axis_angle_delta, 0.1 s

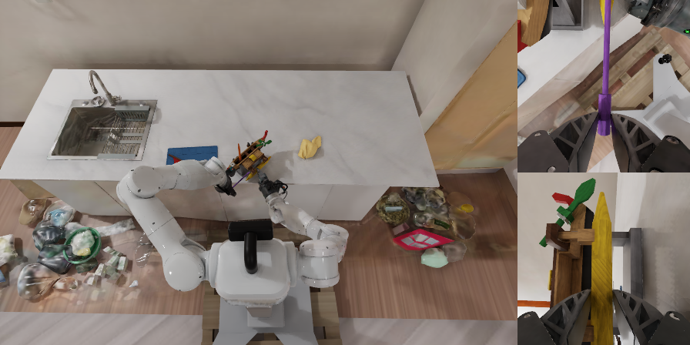R 544 -15 53, 90 44 5, 5 1 -100, 20. L 405 128 113, 13 -14 -98, -70 -71 1, 12. Camera -182 -29 1351, 48 1 -88, -2 -100 -2

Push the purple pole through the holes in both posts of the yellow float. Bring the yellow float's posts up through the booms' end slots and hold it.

right position: 0.0 -0.1 0.7; rotation: 0.36 0.24 -0.90 0.2; gripper: 0.0
left position: 0.0 0.0 0.0; rotation: -0.19 -0.42 -0.89 0.1; gripper: 0.0
